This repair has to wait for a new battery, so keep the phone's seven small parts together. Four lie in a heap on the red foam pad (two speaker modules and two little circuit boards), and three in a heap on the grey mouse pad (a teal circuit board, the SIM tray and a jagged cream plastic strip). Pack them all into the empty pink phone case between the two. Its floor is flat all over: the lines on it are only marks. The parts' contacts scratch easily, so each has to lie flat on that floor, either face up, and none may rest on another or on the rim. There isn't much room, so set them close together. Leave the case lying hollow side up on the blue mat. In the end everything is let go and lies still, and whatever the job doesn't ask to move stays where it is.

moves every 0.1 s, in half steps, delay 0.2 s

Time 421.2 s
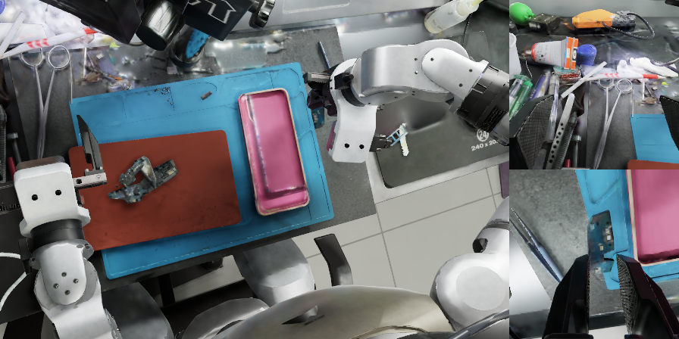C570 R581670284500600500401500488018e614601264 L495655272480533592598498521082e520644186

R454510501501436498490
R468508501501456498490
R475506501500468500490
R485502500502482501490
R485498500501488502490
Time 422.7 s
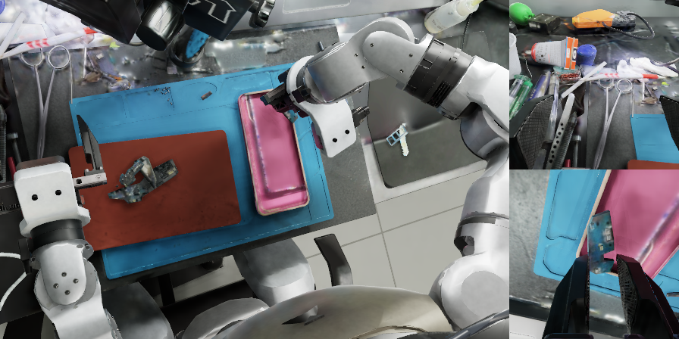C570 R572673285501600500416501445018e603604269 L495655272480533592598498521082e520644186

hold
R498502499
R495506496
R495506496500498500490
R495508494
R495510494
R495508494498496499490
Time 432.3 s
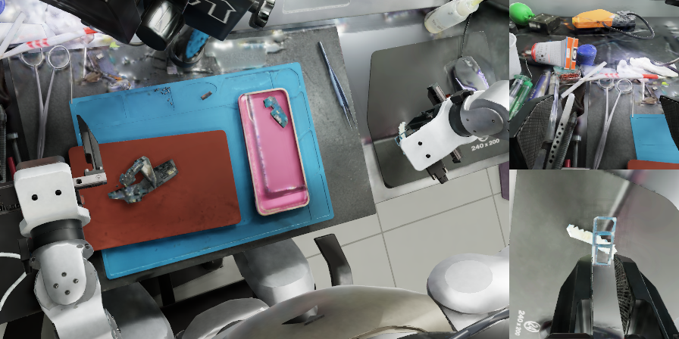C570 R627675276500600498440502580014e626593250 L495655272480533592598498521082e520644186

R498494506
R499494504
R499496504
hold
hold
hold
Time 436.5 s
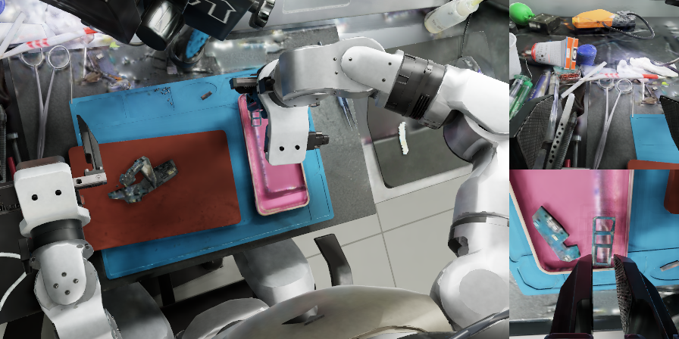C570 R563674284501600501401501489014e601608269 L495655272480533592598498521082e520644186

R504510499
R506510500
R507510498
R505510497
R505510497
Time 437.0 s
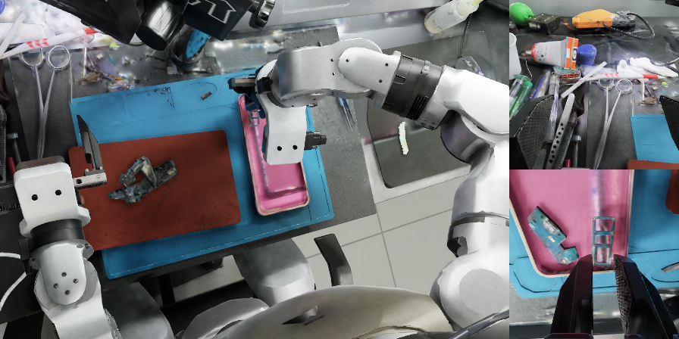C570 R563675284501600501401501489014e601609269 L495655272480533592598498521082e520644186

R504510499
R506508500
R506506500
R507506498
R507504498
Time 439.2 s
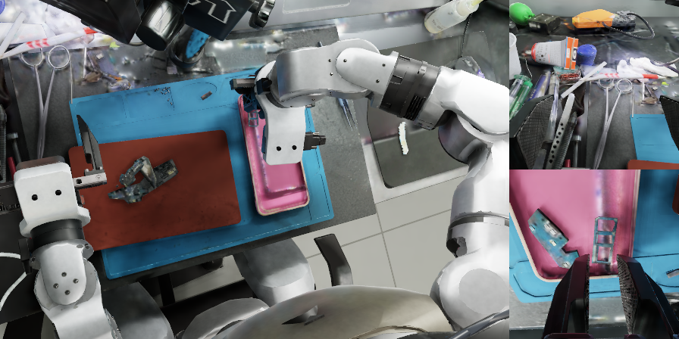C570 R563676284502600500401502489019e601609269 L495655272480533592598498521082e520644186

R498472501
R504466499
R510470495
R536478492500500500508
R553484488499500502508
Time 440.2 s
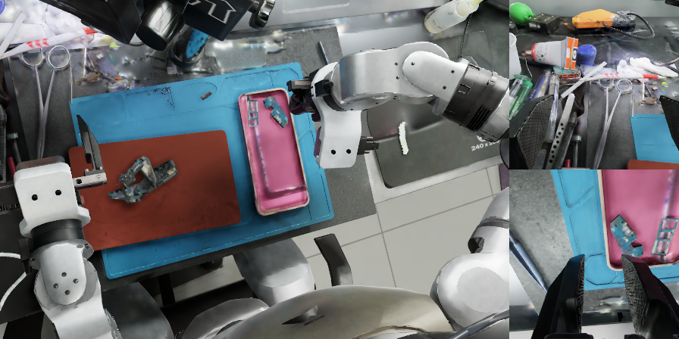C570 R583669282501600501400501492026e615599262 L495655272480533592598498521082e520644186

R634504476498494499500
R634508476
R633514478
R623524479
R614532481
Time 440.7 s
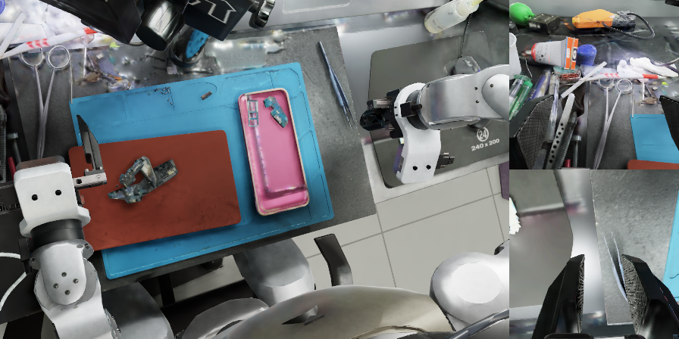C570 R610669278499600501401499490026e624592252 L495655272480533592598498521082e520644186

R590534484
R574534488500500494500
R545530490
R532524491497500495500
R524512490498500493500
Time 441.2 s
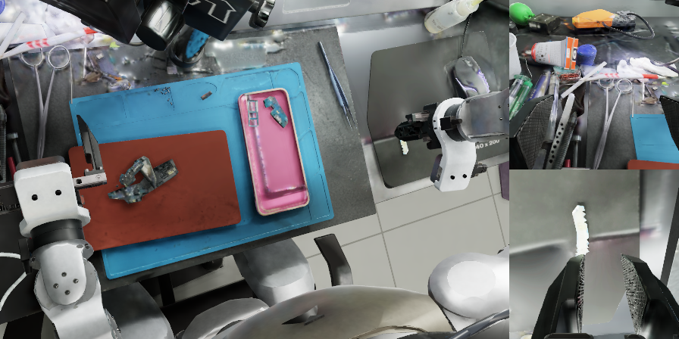C570 R624675276498600501401498489026e626592251 L495655272480533592598498521082e520644186

R522508488496500493500
R523504486496502493500
R522504483495502494500
R523504486495502494500
R521504485495502494500
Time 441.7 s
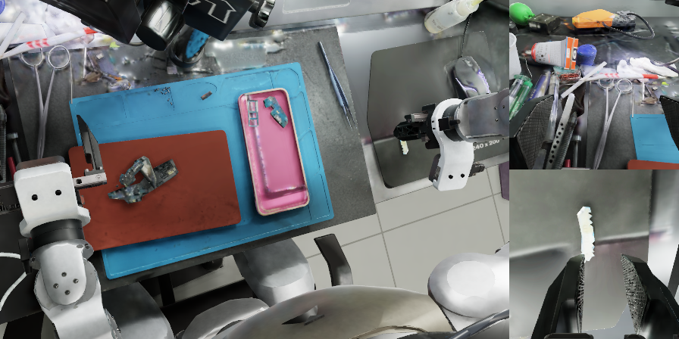C570 R624677277497600502401498488026e625593251 L495655272480533592598498521082e520644186

R517502490497500495500
R510502493
R507500496
hold
hold
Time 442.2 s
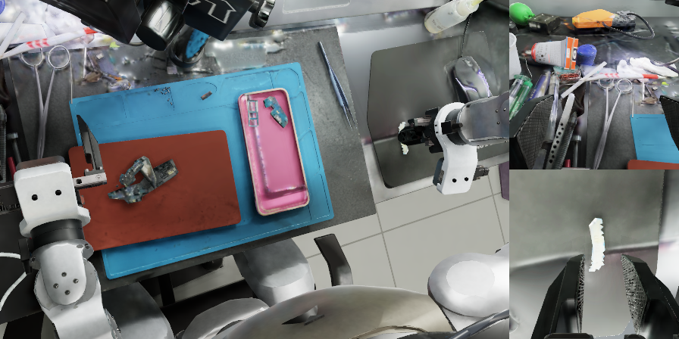C570 R627677275500600500401500489026e626593251 L495655272480533592598498521082e520644186

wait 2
R502504501
R504506501
R506508502
R500510500
R498510499
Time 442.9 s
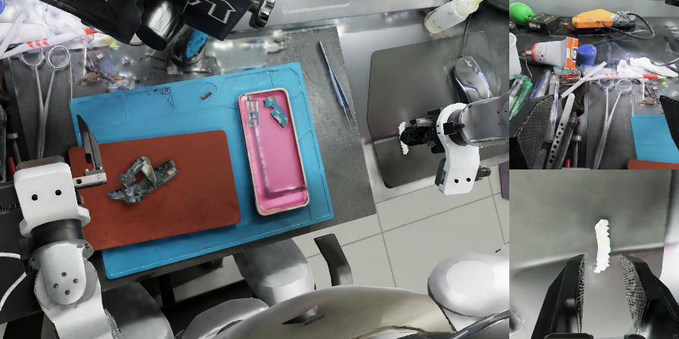C570 R628678275500600500401500489026e626594251 L495655272480533592598498521082e520644186

R496510499
R498512499
R498512499
R498510501
R498510499
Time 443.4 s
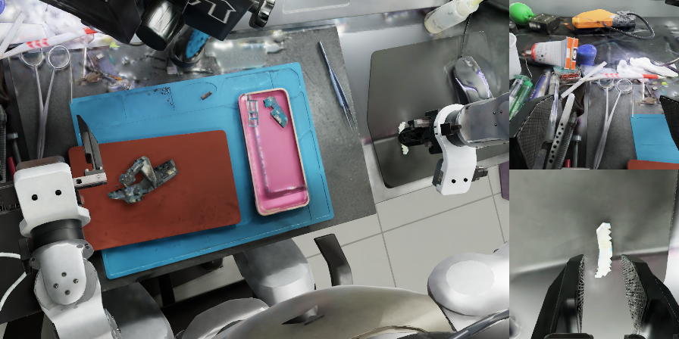C570 R628680275500600500401500489026e625595251 L495655272480533592598498521082e520644186

R496510499
R496510499
R498510501
R498512499
R498510499
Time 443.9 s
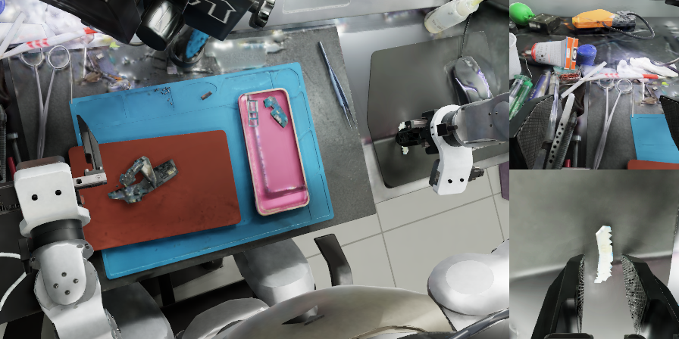C570 R628681275500600500401500489026e625596252 L495655272480533592598498522082e520644186

R500500500
hold
hold
hold
hold
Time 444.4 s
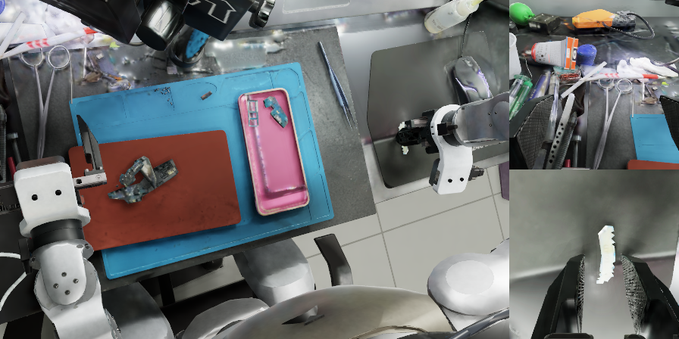C570 R628681275500600500401500489026e625597252 L495655272480533592598498522082e520644186

R498502501
R498502501502500501474
R498502501502500501474
R496502499499500502487
R496502499499502502489
R497502497499502502489
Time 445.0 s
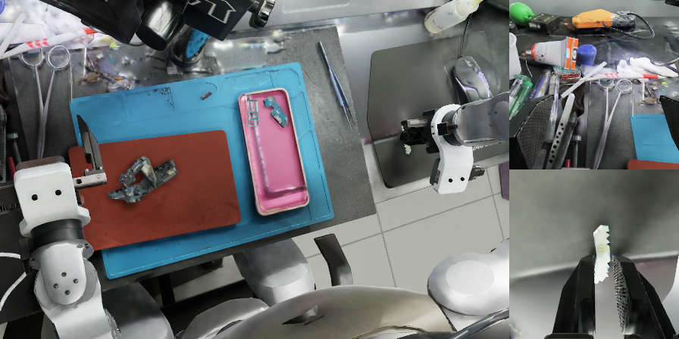C570 R629681276501600500401501489012e625596252 L495655272480533592598498522082e520644186

R496502499499500502489
R496492499
R497484497
R498468499
R503456503
R501468502
R500484500
R499496502
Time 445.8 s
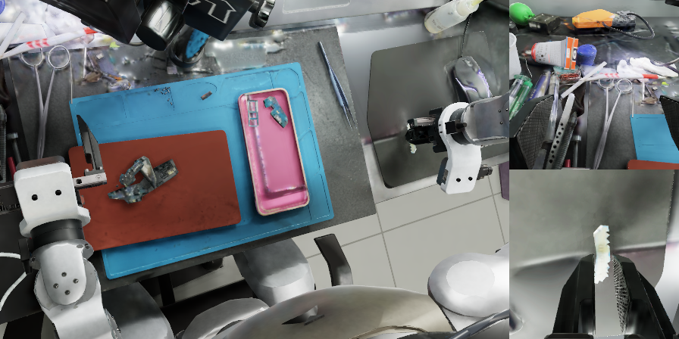C570 R628676275500600500401500489012e626593251 L495655272480533592598498522082e520644186

R501496502
R503496503
R503494505
R503496503
hold
hold
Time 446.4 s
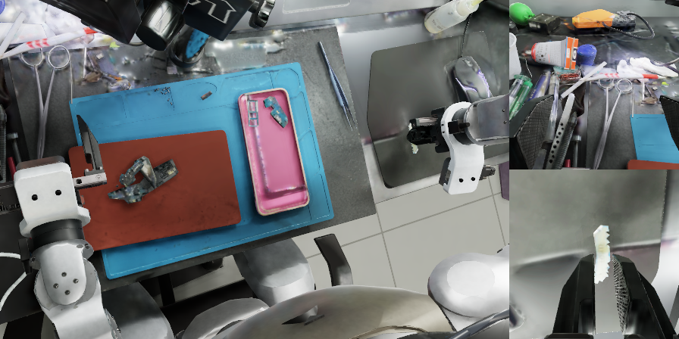C570 R628675275499600500401499488012e626592250 L495655272480533592598498522082e520644186

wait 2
R498484499
R496470501
R469466499500490500490
R440474497500480500490
R406484495498468501490
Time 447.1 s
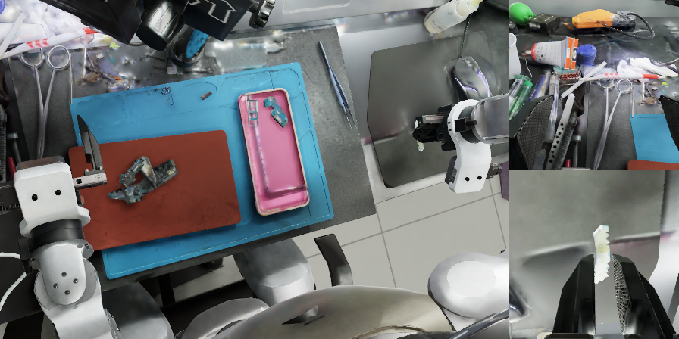C570 R628671276501600501401501488012e626590250 L495655272480533592598498522082e520644186

R385494494498462501490
R364500494498454501490
R350500492498450501490
R347500495500448500490
R352500492500450500490
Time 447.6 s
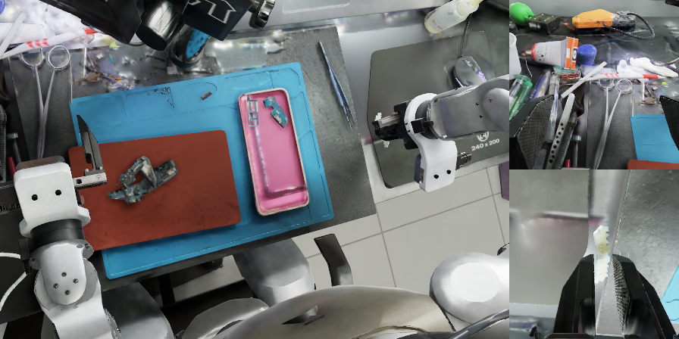C570 R603670276501600501408501461012e622593254 L495655272480533592598498522082e520644186

R369504493498454499490
R383506495498460499490
R416512496498470499490
R440514497500480500490
R471512500500490500490
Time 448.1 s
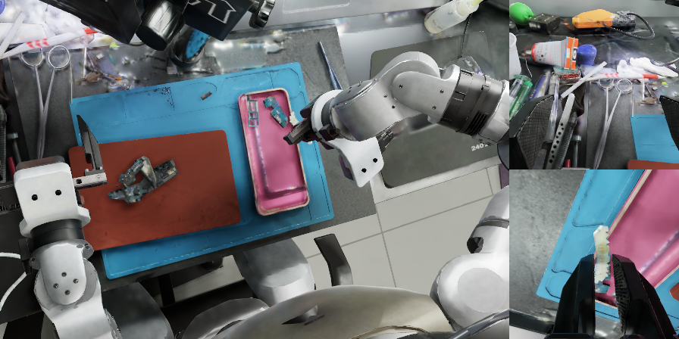C570 R575671275501600501426501433012e611602265 L495655272480533592598498522082e520644186

R482508503502494501490
R490502505
R489498501
R489498501
R489498501
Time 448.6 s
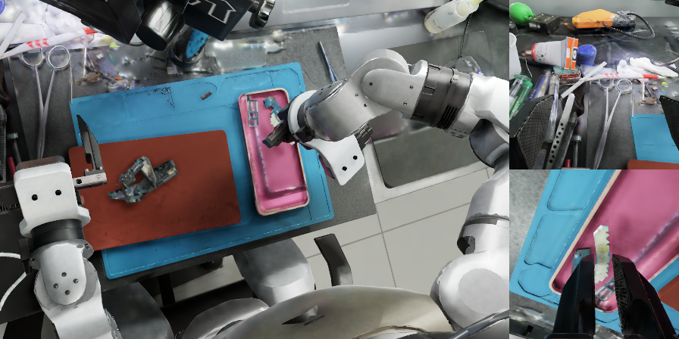C570 R573674275502600500428502431012e607605268 L495655272480533592598498522082e520644186

R489498501
R491496502
R491496502
R494498500
hold
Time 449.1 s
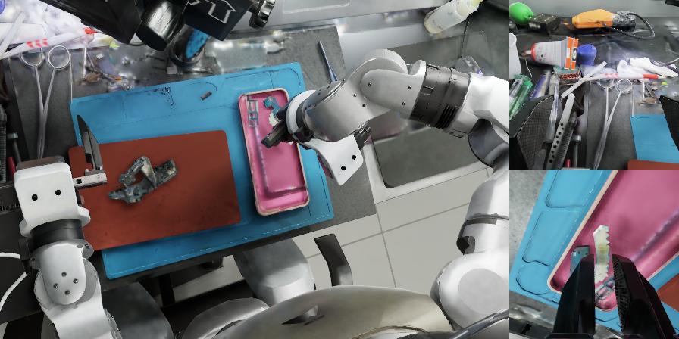C570 R572673275502600501428502430012e607605268 L495655272480533592598498522082e520644186

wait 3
R499502498
R499506496499498502490
R499508498
R501510498
R502510499
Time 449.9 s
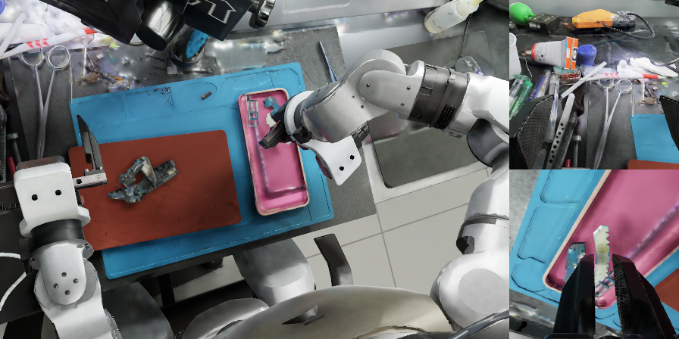C570 R571674275501600501430501429012e606606268 L495655272480533592598498522082e520644186

R504510499
R504508501
R502508501
R504508501
R504508499
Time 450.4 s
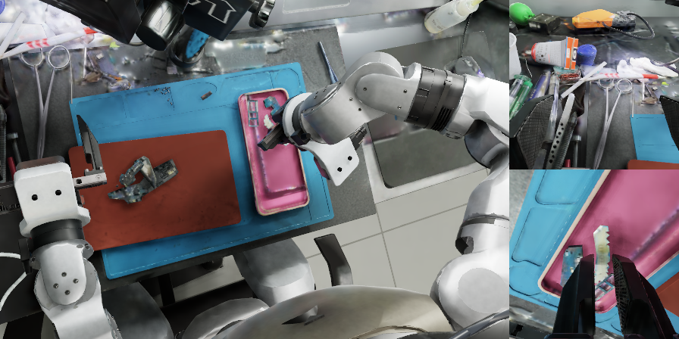C570 R571675275500600501430501429012e606606268 L495655272480533592598498522082e520644186

R504508499
R504510499
R504508499
R506506500
R507504498
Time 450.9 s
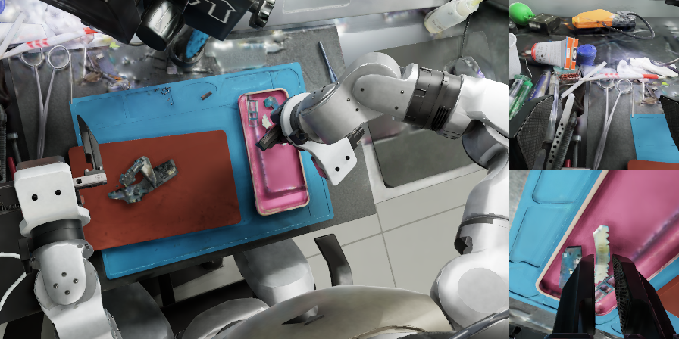C570 R570676275500600501430501429012e606607268 L495655272480533592598498522082e520644186

R505504497
R505504497
R504504499
R504502499
hold
hold
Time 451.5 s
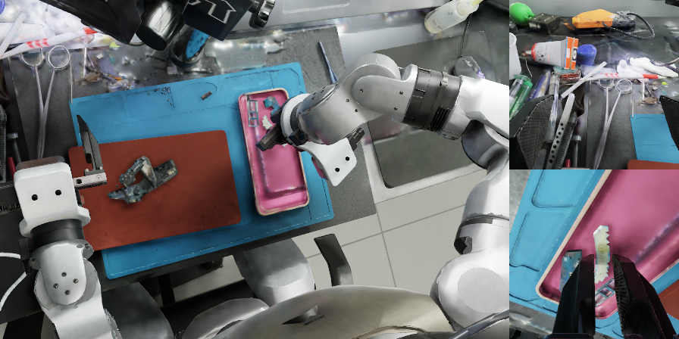C570 R571677275500600501429501429012e606607268 L495655272480533592598498522082e520644186

hold
R500500500500500500514
R500500500500500500505
hold
hold
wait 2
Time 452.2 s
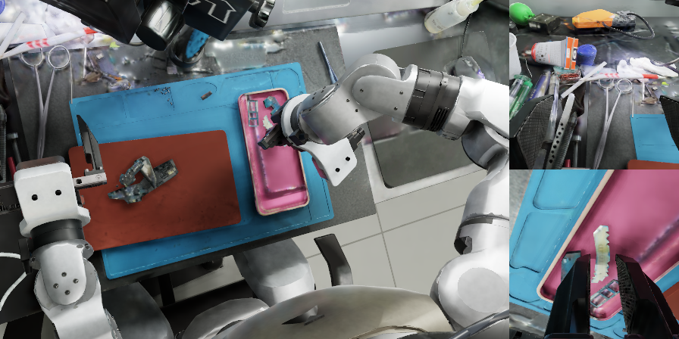C570 R571677275500600501429501429017e606607268 L495655272480533592598498522082e520644186

hold
R500488500 L500500500498502506478
R500476500 L500500500497504510478
R498452499 L500500500495508526487
R495438496 L500498500494512536500
R499426496 L500500500487518550500
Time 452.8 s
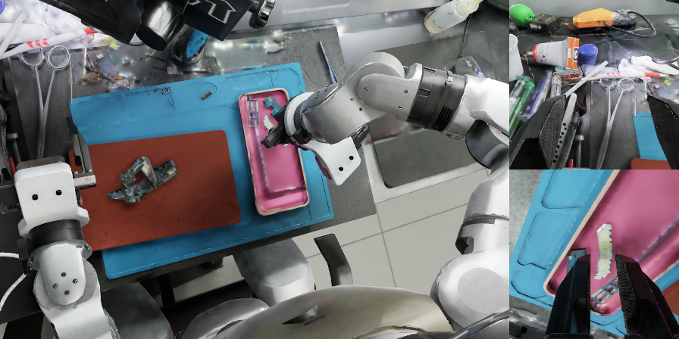C570 R572673275501600502429502429017e607605267 L495655272480533592598504520061e517644186

R505424491 L501504498479520557500
R526440491496504501500 L507504498470526566500
R545456490496508501500 L511502497464530573500
R571478492498512501500 L517504492454538578500
R583490493497514503500 L520508487448540579500
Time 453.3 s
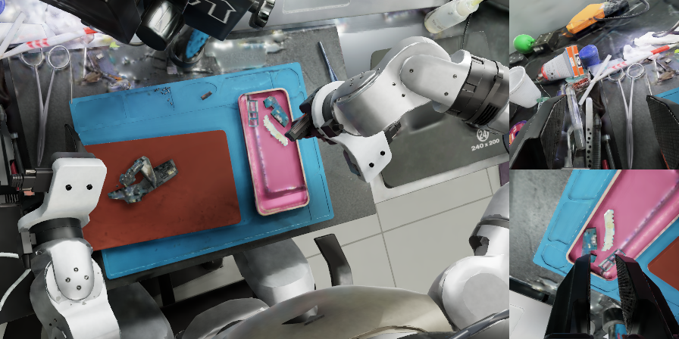C570 R577659276502600502427503432017e613596264 L496655271482540590588547496061e506640187

R601496498499514502500 L526512483442548579500
R607496504501516502500 L529516477437552580500
R615496504504516501500 L532522470434562577500
R617498507504516501500 L533528464431566572500e451414611
R614498508504516499500 L536532461429574565500e474424584
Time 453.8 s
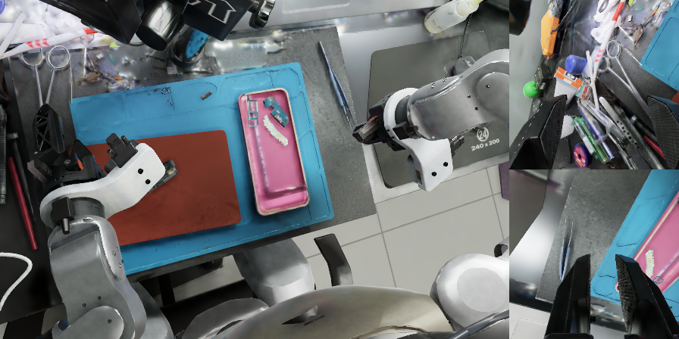C570 R600658274501600499417500444017e623588253 L504655271487565575534574442061e487629203

R612500508502516499500 L538526469433582560500
R607500506501516498500 L535520473435586552500
R596500505501516498500 L538518476438588542500
R574500503501512496500 L538514478441586531500
R558500502501510496500 L540510483446586522500
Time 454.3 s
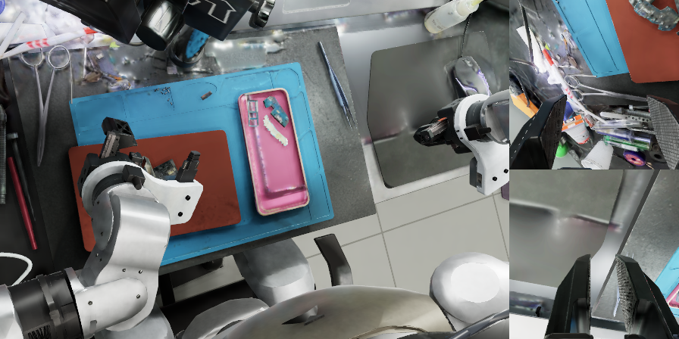C570 R622658274499600500412499453017e626581244 L515660263492591541460535415061e482613222

R535500500501506496500 L537506488452578513500
R525500499 L535502494458572507500
R517498499 L528500498466558501500
R515498498 L523498500471550498500e525472536
R515498498 L515494506482534497500e519472526
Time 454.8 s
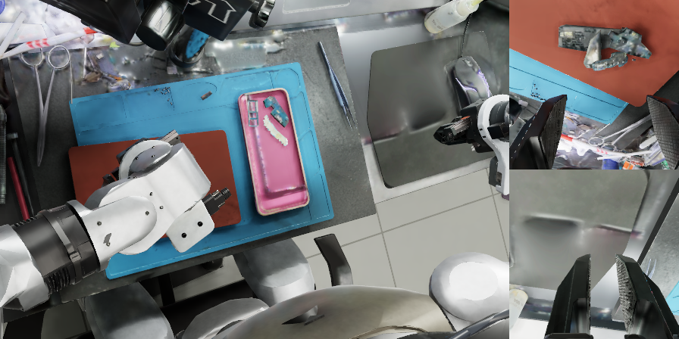C570 R627658275499600500410499456017e626581243 L524663258498600508414502449061e485606231

R515498498 L512492510488522497500
R513500498 L505492512497508497500
R507500498 L503488518
R504500499 L501486519507496498500
L500486521507496498500
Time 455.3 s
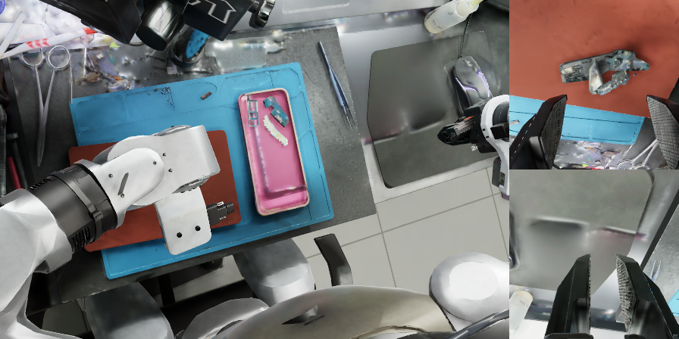C570 R629658274501600500410501457017e626581243 L526664256499600497406498466061e489603236

L500486521507496498500
L501488519505496497500
L500492513
L500496506
hold
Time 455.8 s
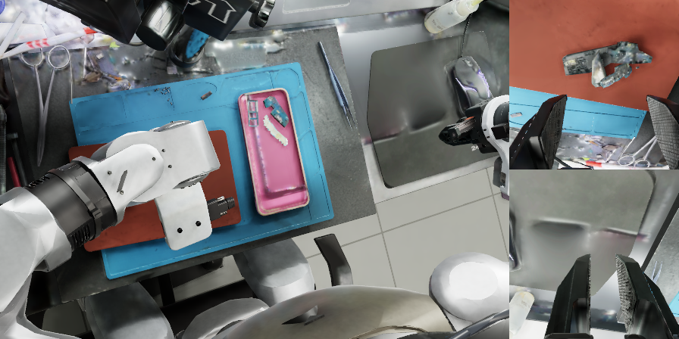C570 R629658274501600500410501457017e626581243 L526663259500600499407499464061e489602236

hold
hold
L501502498502510501473
L499504498502522501473
L496508493504546501484
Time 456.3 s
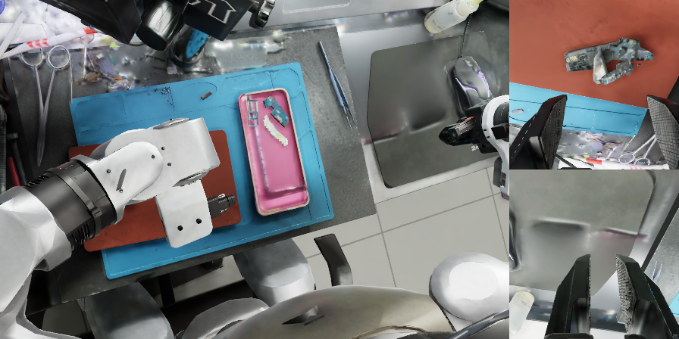C570 R629658274501600500410501457017e626581243 L526663259500600499406500465050e489602236

L493514488503566503500
L492518483505590506500
L491522481504604507500
L490524476504614509500
L486526475505618512500
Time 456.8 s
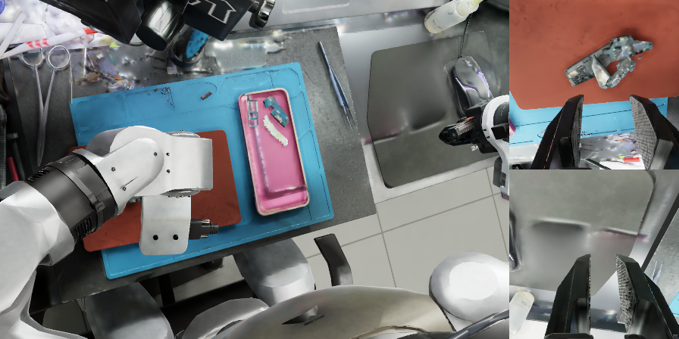C570 R629658274501600500410501457017e626581243 L526664257501600503401501514035e490601237

L484526477506618514500
L487522480507616512500
L489522482505602512500
L487520486505590512500
L492514491505566510500
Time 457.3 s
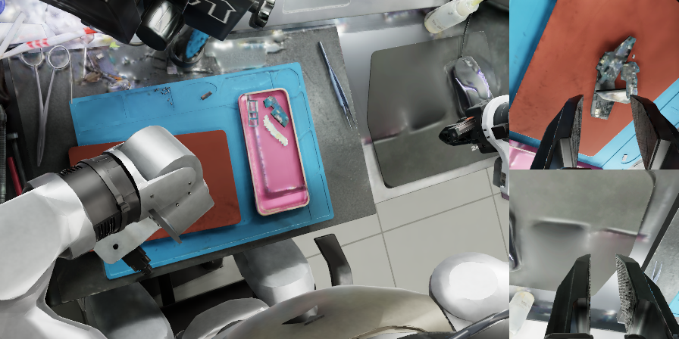C570 R629658274501600500410501457017e626581243 L525669253500600507445494583035e493602239

L493512494504550509500
L496510493500526506500
L497506497501514504500e505488506
L497506497e503490503
L499506496
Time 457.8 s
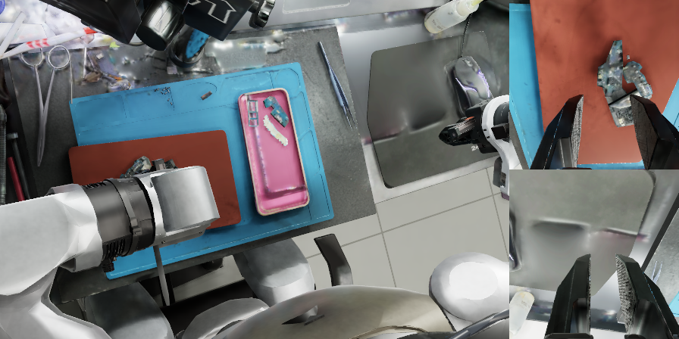C570 R629658274501600500410501457017e626581243 L524670252498599510475490596035e493603240

L500508492
L500506494
L499504496
L499504496
hold
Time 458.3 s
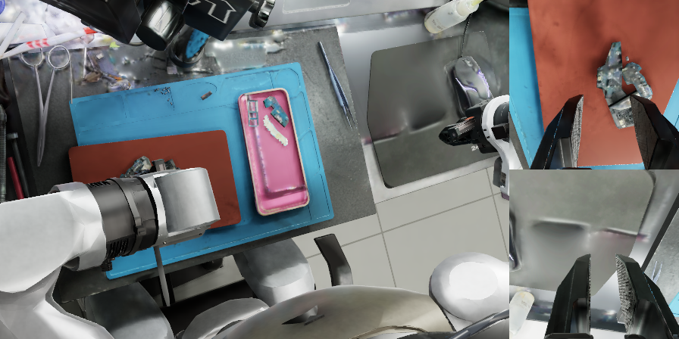C570 R629658274501600500410501457017e626581243 L524671252498599510476490597035e494602240

hold
hold
hold
L501502502494498498494
L500504506488498497494
L499506510485498496500
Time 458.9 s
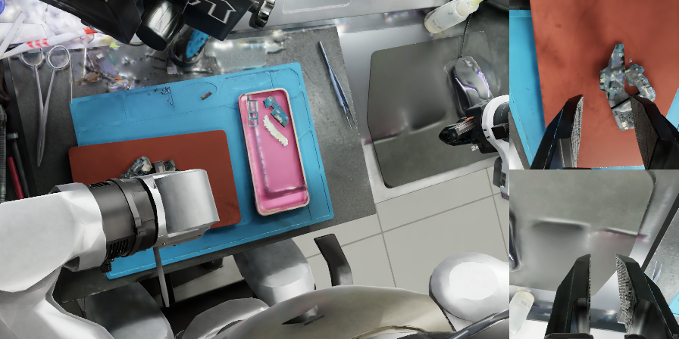C570 R629658274501600500410501457017e626581243 L524671251498600509477491597033e494601240

L499504516487498496500
L499506512492498498500e515476513
L499510510e516478511
L497510503
L499512498
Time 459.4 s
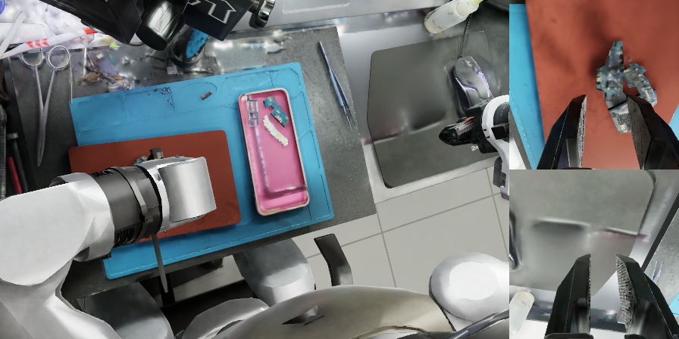C570 R629658274501600500410501457017e626581243 L524673253501600500477500597030e495600241

L497506503
L497506503e510488507
L497508503e512486508
L498508501
L500500500500500500500
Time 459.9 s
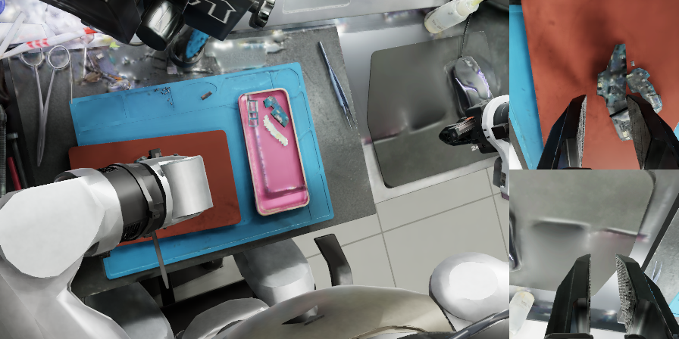C570 R629658274501600500410501457017e626581243 L524674252501600500477501597029e497598242

L500500500
hold
hold
hold
L499502502
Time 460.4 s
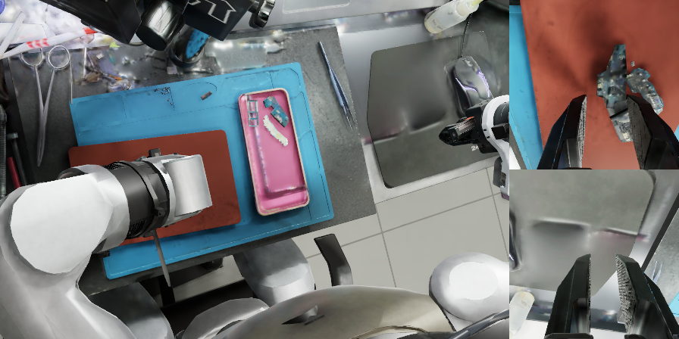C570 R629658274501600500410501457017e626581243 L524675252501600500477501597029e498597243

L499500502500498500471
L499500502500498500471
L500500500500500500480
L498500499500500500480
L500500500500500500480
L500490500
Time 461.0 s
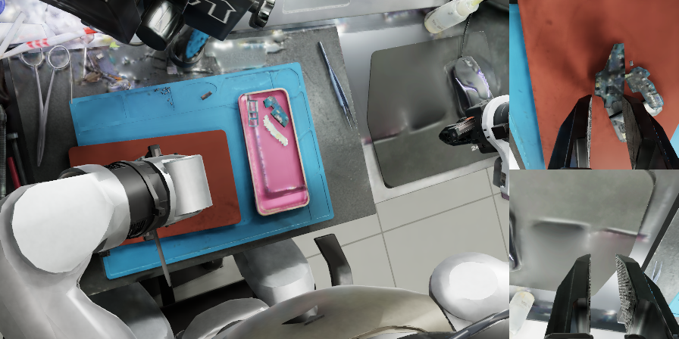C570 R629658274501600500410501457017e626581243 L524675252501600500477500597021e498596243

L498482501
L499468502
L500458500e502456499
L502470499e504464499
L502488494
L500500492
hold
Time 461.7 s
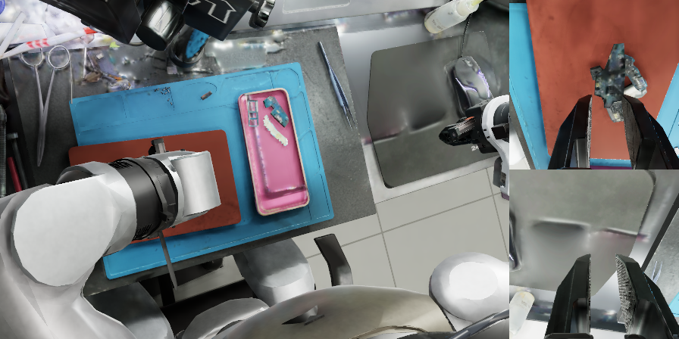C570 R629658274501600500410501457017e626581243 L524669253501600501477500597021e498590243

hold
hold
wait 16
L502496501500498500490
L506492502500496500490
L534490506500476500490
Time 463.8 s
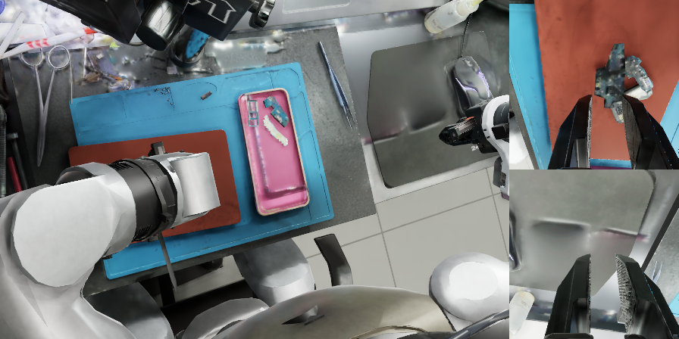C570 R629658274501600500410501457017e626581243 L524669252501600500477500597021e499591243

L562490508500458500490
L602494509498432499490
L621496508497414497490
L639498509497400497490
L644498515497392497490
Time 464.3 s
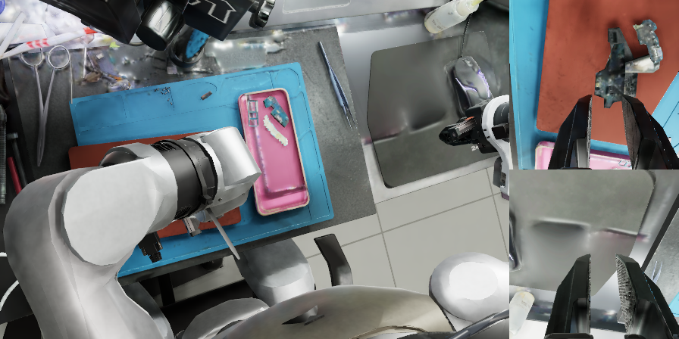C570 R629658274501600500410501457017e626581243 L539667254499600501448499585021e509593247

L637502517499396498490
L624504519499400498490
L593510517499422498490
L569514512499442498490
L536514511499468498490
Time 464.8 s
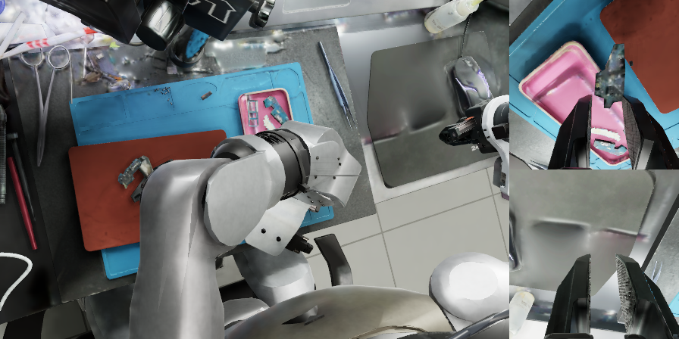C570 R629658274501600500410501457017e626581243 L567669256499600500406499533021e528599249

L519512506499484498490
L506506502499492498490
L503504497
L504504495
L503502497
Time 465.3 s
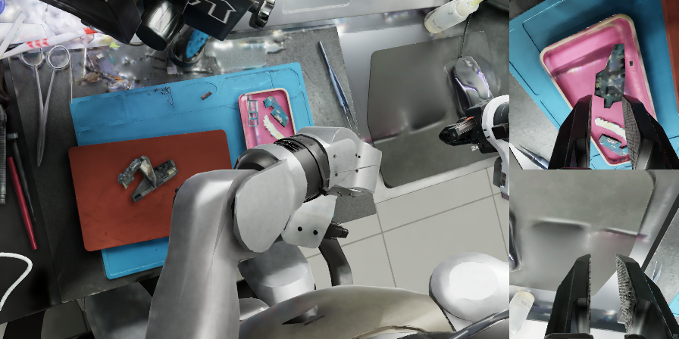C570 R629658274501600500410501457017e626581243 L571670258499600501402499520021e533602247

L503502497
L503502497
L503502497
hold
hold
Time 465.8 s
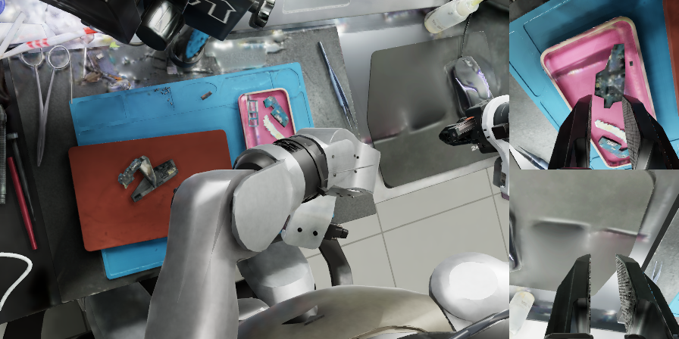C570 R629658274501600500410501457017e626581243 L571671257500600500402500519021e533603247

hold
hold
L500502494500504500490
L499506489500506500490
L498506493
L496510499
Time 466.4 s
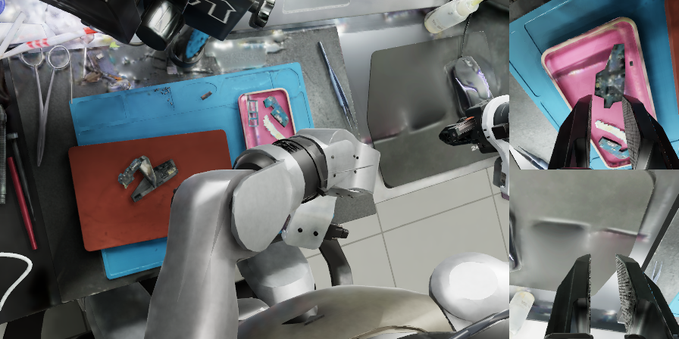C570 R629658274501600500410501457017e626581243 L571671256500600499402500520021e533603247

L495510503
L496512505
L496512505
L498512506
L496512505
